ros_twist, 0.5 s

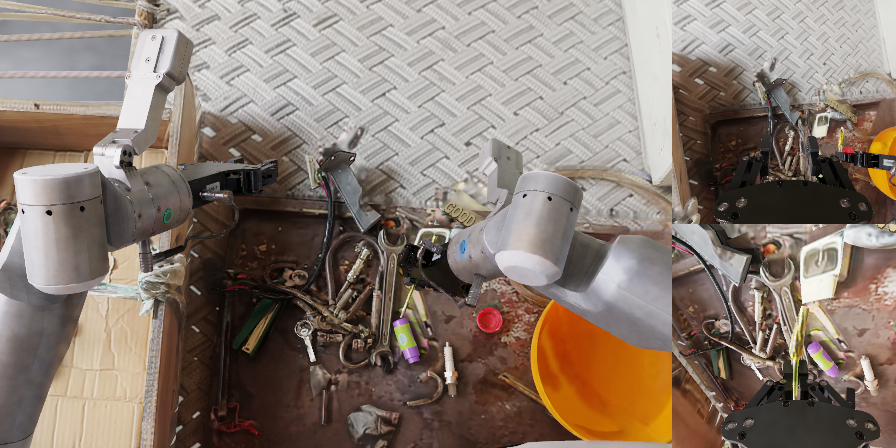R 349 -40 104, 6 31 -95, -35 -88 -31, 5. L 424 142 259, 49 -43 -76, -19 -90 39, 33. Camera 131 53 988, 31 0 -95, 1 -100 0

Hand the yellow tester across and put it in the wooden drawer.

right_twist: {linear: {x: -0.010, y: 0.056, z: 0.088}, angular: {x: 0.59, y: -0.18, z: 0.40}}
right_gripper: {position: 0.000}
left_twist: {linear: {x: -0.056, y: -0.110, z: -0.049}, angular: {x: -0.41, y: 0.58, z: -0.18}}
left_gripper: {position: 0.033}
